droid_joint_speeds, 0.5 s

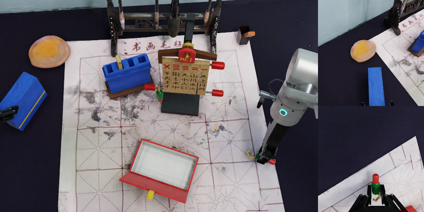R joints 99 33 -131 -81 -114 -50 -48, 380 -191 37, -27 12 -95, -87 40 30, 15. L joints -53 77 66 -93 -68 35 -15, 506 366 108, 56 -31 -77, -49 -87 -1, 51. Camera 164 52 808, 41 -3 -91, -6 -100 0

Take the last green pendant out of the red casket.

[0.01, 0.00, -0.02, 0.01, -0.15, 0.09, -0.11, 1.00, 0.00, 0.00, 0.00, 0.00, 0.00, 0.00, 0.00, 0.29]
